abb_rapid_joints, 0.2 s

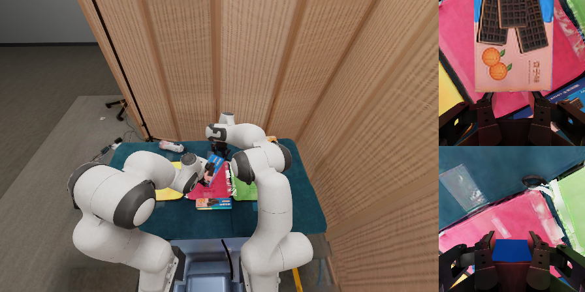R joints 12 38 5 -94 10 120 -8, 598 -30 90, -25 14 -96, -44 -90 -2, 44. L joints -14 -2 -11 -159 -2 167 -43, 388 73 108, 15 -7 -99, -43 -90 0, 45. Camera -116 -47 1087, 63 1 -78, 3 -100 0
T_ROB_R: MoveAbsJ [12.3,37.8,5.4,-94.1,9.8,120.0,-8.3], vmax, fine, tool0;
T_ROB_R: g_MoveTo 44.5;
T_ROB_L: MoveAbsJ [-14.1,-1.6,-10.6,-159.0,-2.0,167.0,-42.8], vmax, fine, tool0;
T_ROB_L: g_MoveTo 44.8;

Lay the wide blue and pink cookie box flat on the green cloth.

T_ROB_R: MoveAbsJ [11.3,32.8,6.4,-101.7,12.5,119.4,-6.3], vmax, fine, tool0;
T_ROB_R: g_MoveTo 45.0;
T_ROB_L: MoveAbsJ [-14.7,-1.7,-11.2,-157.7,-3.8,167.7,-38.2], vmax, fine, tool0;
T_ROB_L: g_MoveTo 45.3;
